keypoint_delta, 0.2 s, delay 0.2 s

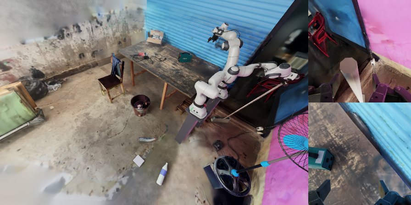R 1009 689 2016, -9 88 47, 98 -1 21, 88. L 1533 704 1000, 75 65 13, -4 24 -97, 62. Camera 1109, 6 75 65, 100 -8 0

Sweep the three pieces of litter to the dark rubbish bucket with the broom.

R500500500 L507499504500497500500503493
